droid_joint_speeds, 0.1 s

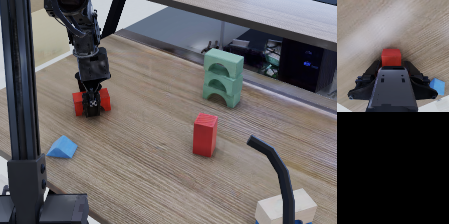R joints 36 27 12 0 52 74, 276 212 15, -1 -2 -100, -61 -80 2, 48. Camera -131 -243 426, 66 47 -59, 58 -82 0

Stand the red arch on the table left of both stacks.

[0.00, -0.23, -0.24, 0.00, 0.57, -0.03, 0.00]
